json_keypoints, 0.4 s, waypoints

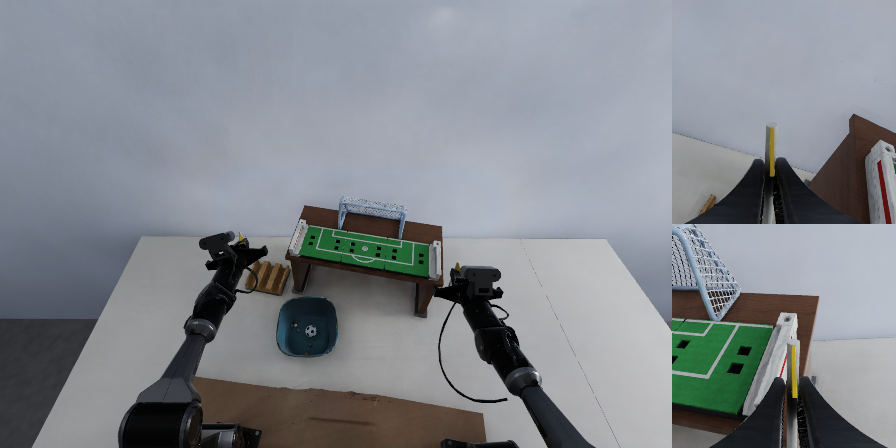R 374 -250 294, 93 11 -36, 9 -99 -8, 5. L 433 317 289, 93 6 -35, 17 -95 28, 5. Camera -93 33 987, 66 4 -75, 7 -100 1
{"right": {"points": [262.9, -263.7, 337.5, 372.9, -237.8, 295.2, 375.1, -262.9, 293.2]}, "left": {"points": [321.0, 309.6, 331.7, 435.2, 305.1, 292.9, 431.0, 328.9, 285.9]}}

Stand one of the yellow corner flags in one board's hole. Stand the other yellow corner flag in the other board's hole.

{"right": {"points": [367.7, -250.3, 365.6, 485.1, -226.6, 353.1, 487.4, -246.4, 353.1]}, "left": {"points": [400.2, 245.6, 370.9, 509.2, 196.0, 358.0, 515.9, 214.8, 358.0]}}
